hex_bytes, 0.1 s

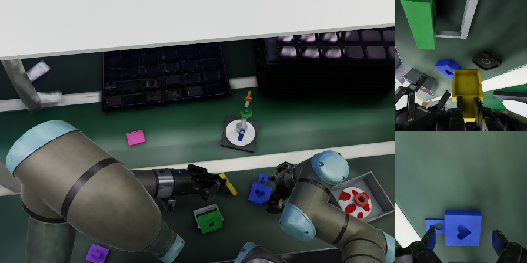R 214 962 259, -23 97 8, -32 0 -95, 78. L 66 929 287, 85 48 20, -42 41 81, 18. Camera 1024, 0 90 43, 100 0 0

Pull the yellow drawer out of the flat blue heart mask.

8008008008008008001AB81981D7D77DD812721EA7
